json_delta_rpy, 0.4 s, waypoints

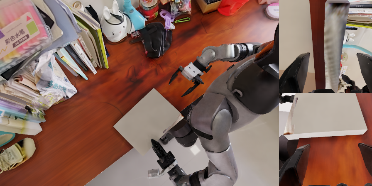R 131 60 62, -8 80 -60, 100 10 -1, 67. L 20 261 11, 100 0 -8, 8 0 100, 65. Camera 34 315 701, 25 -18 -95, -59 -81 0

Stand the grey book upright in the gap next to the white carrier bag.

{"right": {"position": {"x": -0.1, "y": 0.0, "z": -0.1}, "rotation": {"roll": -0.1, "pitch": -0.1, "yaw": 0.1}, "grip": 0.81}, "left": {"position": {"x": 0.8, "y": -0.2, "z": -0.5}, "rotation": {"roll": 0.0, "pitch": 0.0, "yaw": -0.2}, "grip": 0.31}}
